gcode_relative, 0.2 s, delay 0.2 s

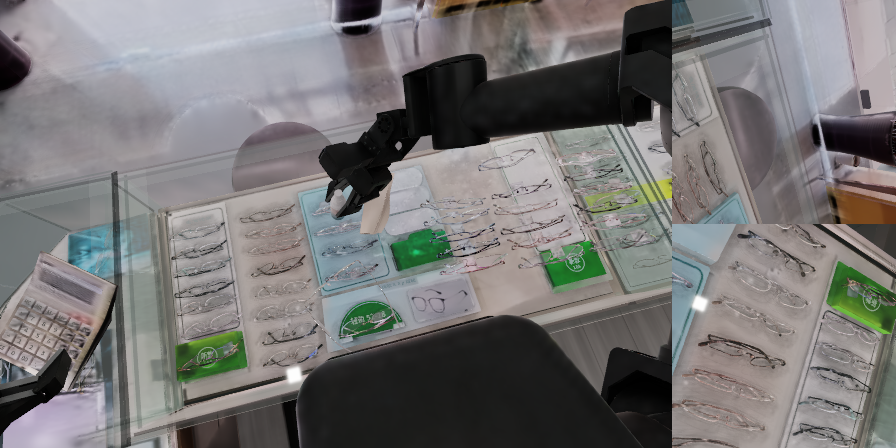R 409 -20 67, -20 54 -82, 94 34 0, 31. L 256 434 227, 75 -34 -58, -39 -92 4, 107. Camera 162 43 732, 30 -7 -95, -23 -97 0

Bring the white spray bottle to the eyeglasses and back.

T1 G91 G1 X-7.1 Y5.3 Z-0.5 A0.0 B0.0 C0.0 S16.0
